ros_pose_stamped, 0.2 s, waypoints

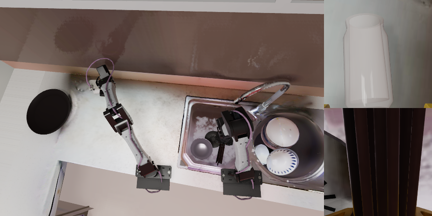R 210 -169 28, -3 -1 -100, -21 -98 1, 32. L 484 585 247, 12 61 -78, 98 6 19, 58. Camera 2 -2 1373, 30 17 -94, 6 -99 -16
right_pose: {position: {x: 0.2099, y: -0.1695, z: 0.0283}, orientation: {x: 0.994, y: -0.105, z: -0.015, w: 0.006}}
right_gripper: {position: 0.0320}
left_pose: {position: {x: 0.4844, y: 0.5849, z: 0.2468}, orientation: {x: -0.624, y: -0.708, z: -0.284, w: 0.167}}
left_gripper: {position: 0.0581}

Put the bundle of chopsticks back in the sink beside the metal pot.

right_pose: {position: {x: 0.2189, y: -0.1663, z: 0.0247}, orientation: {x: 0.994, y: -0.105, z: -0.002, w: 0.000}}
right_gripper: {position: 0.0255}
left_pose: {position: {x: 0.4810, y: 0.5956, z: 0.2333}, orientation: {x: -0.626, y: -0.705, z: -0.280, w: 0.179}}
left_gripper: {position: 0.0571}
